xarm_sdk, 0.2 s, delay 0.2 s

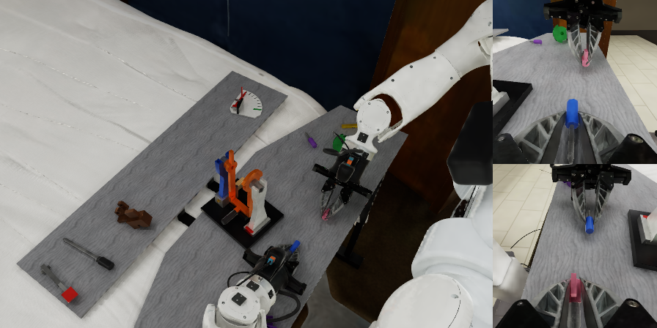R 255 -108 174, -1 73 -68, 100 6 5, 13. L 277 22 162, -1 -91 -41, -100 1 0, 13. Camera 108 450 1038, 36 -52 -78, -82 -57 0
right.set_servo_cartesian([255.0, -108.3, 174.1, 175.9, -47.0, 96.2])
right.set_gripper_position(141)
left.set_servo_cartesian([277.3, 22.1, 161.6, -179.7, -66.0, -90.9])
left.set_gripper_position(136)

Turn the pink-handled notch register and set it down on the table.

right.set_servo_cartesian([255.7, -110.0, 160.3, 180.2, -47.3, 90.4])
right.set_gripper_position(0)
left.set_servo_cartesian([277.3, 22.1, 161.6, -179.9, -66.0, -90.8])
left.set_gripper_position(0)
